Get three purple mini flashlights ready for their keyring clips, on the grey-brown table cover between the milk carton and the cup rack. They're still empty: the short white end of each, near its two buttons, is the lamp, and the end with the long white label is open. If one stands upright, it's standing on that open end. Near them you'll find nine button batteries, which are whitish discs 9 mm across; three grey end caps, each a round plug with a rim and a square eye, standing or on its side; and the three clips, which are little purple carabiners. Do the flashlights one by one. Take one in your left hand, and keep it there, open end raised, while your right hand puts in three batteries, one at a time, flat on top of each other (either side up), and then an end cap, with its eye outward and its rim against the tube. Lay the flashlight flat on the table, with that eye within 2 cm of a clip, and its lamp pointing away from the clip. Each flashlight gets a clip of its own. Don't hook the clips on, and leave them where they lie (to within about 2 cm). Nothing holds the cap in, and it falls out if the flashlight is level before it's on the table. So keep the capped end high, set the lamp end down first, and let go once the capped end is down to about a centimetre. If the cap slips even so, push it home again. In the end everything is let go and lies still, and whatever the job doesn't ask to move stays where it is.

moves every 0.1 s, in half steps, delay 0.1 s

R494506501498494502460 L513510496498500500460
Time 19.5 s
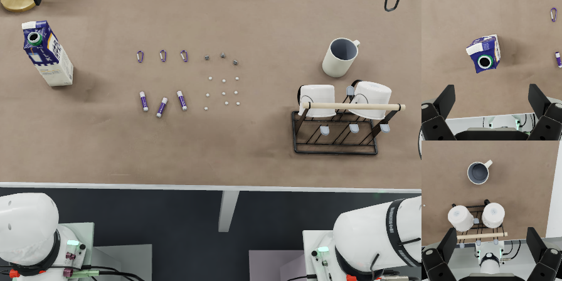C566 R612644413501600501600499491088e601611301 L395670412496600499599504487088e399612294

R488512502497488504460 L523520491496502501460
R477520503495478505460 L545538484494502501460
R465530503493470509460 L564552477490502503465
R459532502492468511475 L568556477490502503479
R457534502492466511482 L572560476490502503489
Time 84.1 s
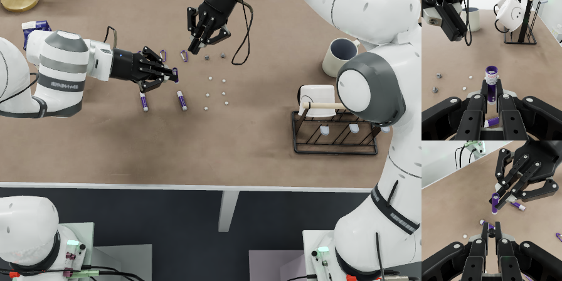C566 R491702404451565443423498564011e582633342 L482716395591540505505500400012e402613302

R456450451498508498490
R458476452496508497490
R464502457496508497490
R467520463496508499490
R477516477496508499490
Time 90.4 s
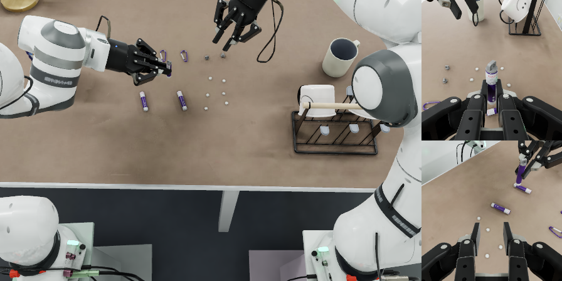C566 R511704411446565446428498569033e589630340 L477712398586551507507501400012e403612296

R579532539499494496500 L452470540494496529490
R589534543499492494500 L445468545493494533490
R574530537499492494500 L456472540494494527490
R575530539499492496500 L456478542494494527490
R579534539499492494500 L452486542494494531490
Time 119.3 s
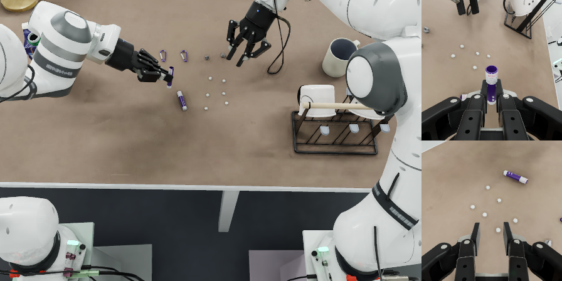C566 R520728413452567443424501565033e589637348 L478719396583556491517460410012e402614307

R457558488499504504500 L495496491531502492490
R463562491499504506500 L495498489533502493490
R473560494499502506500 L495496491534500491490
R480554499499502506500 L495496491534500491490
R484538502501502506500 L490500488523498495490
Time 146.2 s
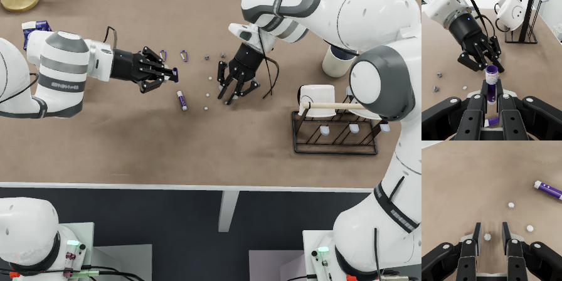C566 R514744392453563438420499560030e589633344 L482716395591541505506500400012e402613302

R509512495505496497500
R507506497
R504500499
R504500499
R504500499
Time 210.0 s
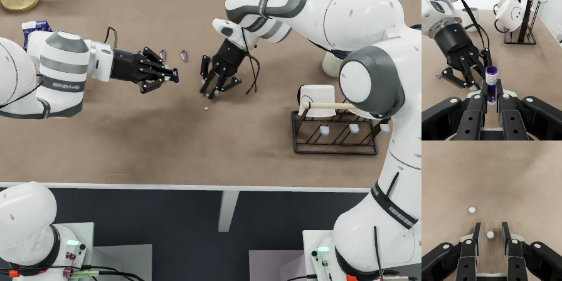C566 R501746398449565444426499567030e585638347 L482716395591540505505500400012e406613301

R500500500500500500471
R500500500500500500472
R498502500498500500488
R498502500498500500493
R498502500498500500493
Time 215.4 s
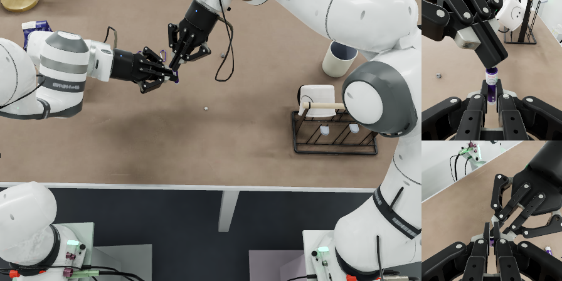C566 R480704393450566444425500567008e581629337 L482716395591541505505500400012e407613301

R500500500500500500522
R500500500500500500511
hold
hold
hold
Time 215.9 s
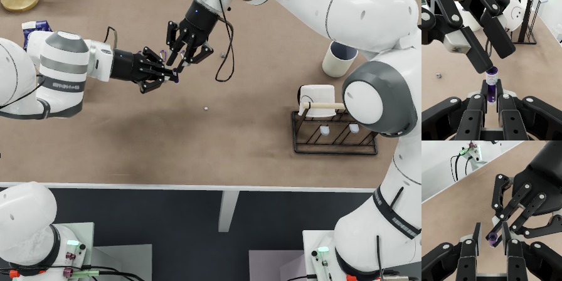C566 R480704393450566444425500566030e582629337 L482716395591540505505500400012e406613301

hold
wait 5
R510498514
R521494525
R544506534
R561520539
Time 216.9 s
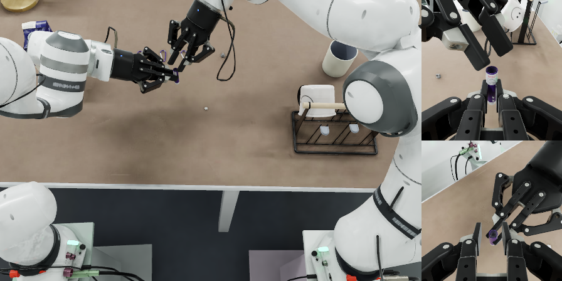C566 R482704394449566444426500567030e582629337 L482716395591540505505499400012e406613302

R562546519
R555568496
R548586472
R530570474
R527568469
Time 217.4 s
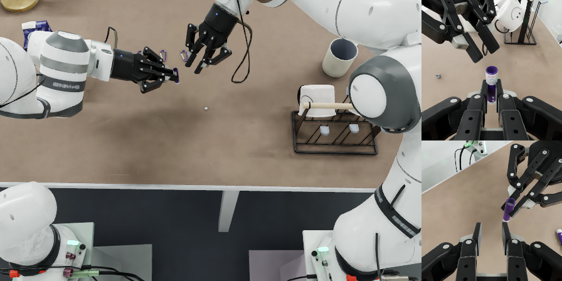C566 R493713396449564443425500567030e585629338 L482716395591540505505499400012e406613302

R529568468
R535574465
R530558470
R526562471
R522566475
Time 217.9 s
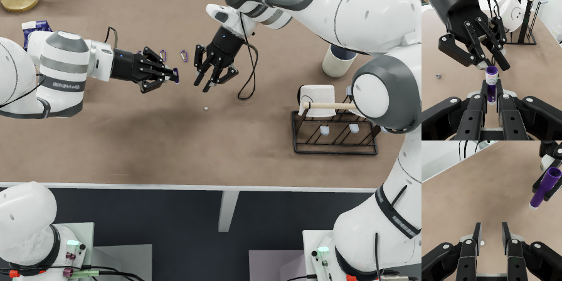C566 R498726390450565442425501566030e586628337 L482716395591540505505499400012e406613302

R517564478
R508562483
R501556490
R494550497
R490538503
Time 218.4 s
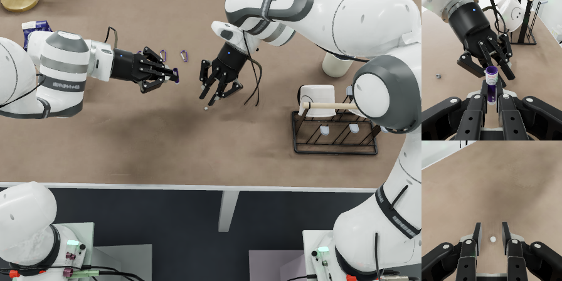C566 R501736386450566443425501566030e586628337 L482716395591540505505499400012e406613302

R487536504
R487536506
R487536504
R487536504
R487530504
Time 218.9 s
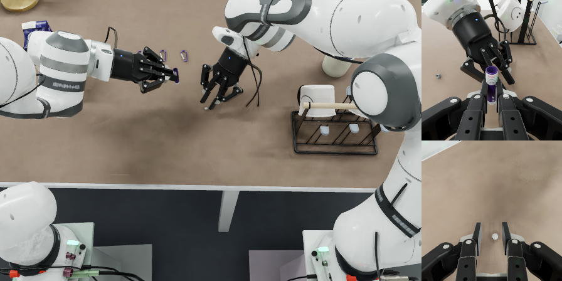C566 R501741386450566443425501567030e586629338 L482716395591540505505500400012e406613302

R487530504
R489530505
R490532503
R490528503
R489522505
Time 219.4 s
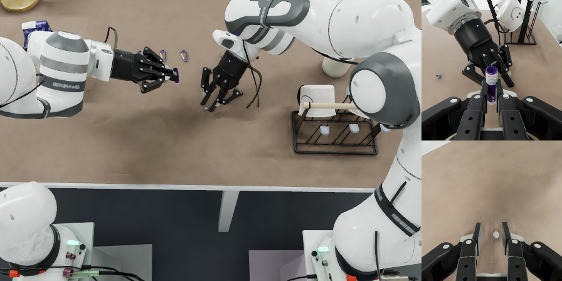C566 R502743386450566443426501567030e586630340 L482716395591540505505500400012e406613302

R487518504
R487516506
R487514506
R487514506
R489514505
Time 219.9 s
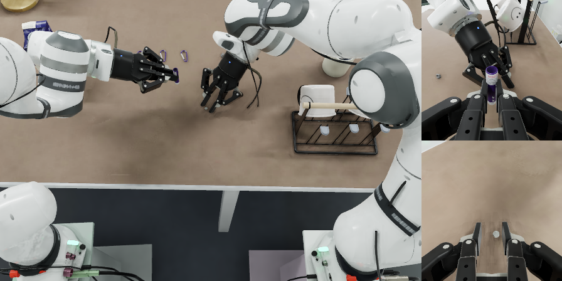C566 R501745386450566444425500567030e586631340 L482716395591540505505500400012e406613302

R491510505
R493506505
R495500505
R497500504
R497500504
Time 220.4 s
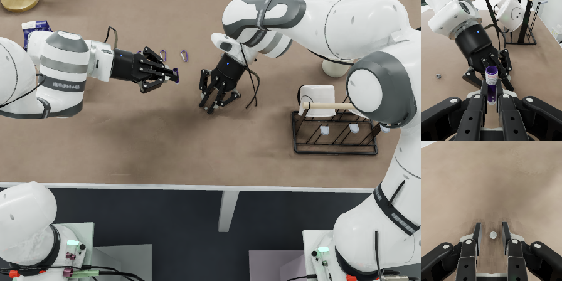C566 R500746386450566444425500566030e585631341 L482716395591540505505500400012e406613302

hold
hold
hold
hold
hold
R502500498498500500471
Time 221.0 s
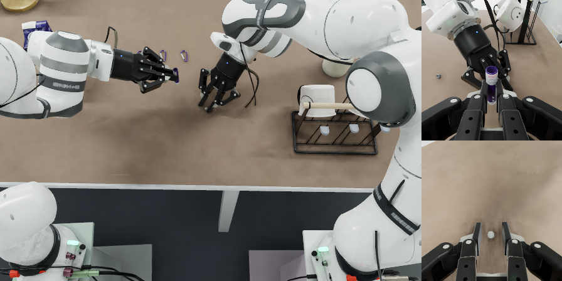C566 R500746387450566444425499567030e585632341 L482716395591540505505500400012e406613302

R503500496498500500471
R503500496498500500472
R503502496500500500488
R503502496500500500493
R503502496500500500493
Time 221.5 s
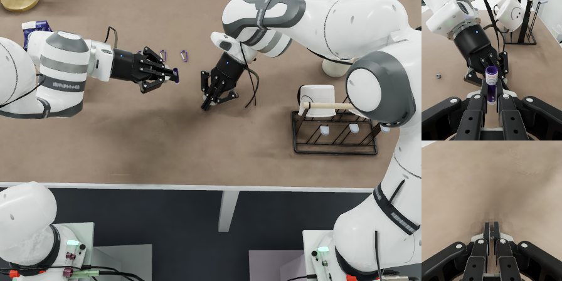C566 R500746387449565444425499567008e585632341 L482716395591540505505500400012e406613302

R503502496500500500493
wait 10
R500490500
R498478502
R485462518
R473446537
R455440560
R440440580
R438452578
R445446573
R454436568497498493493
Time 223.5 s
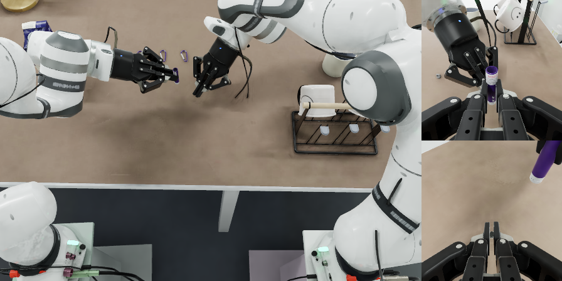C566 R493738394447564445426497567008e584634343 L482716395591540505505500400012e406613302

R470404554499498492493
R482376542499498492493
R492358527501498492493
R499348518503498490493
R505342511503500490493
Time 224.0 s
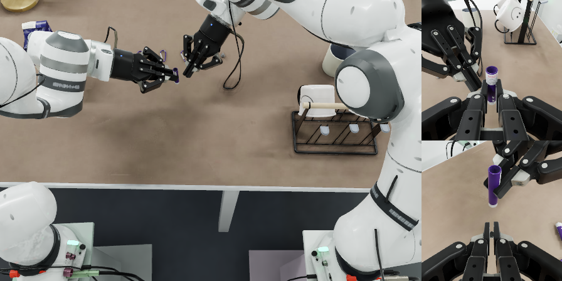C566 R487722401446562443426497567008e583636345 L482716395591540505505500400012e406613302

R509338505503500490493
R499358490503500490493
R489380476503500490493
R477424464501502492493
R468456455501502492493
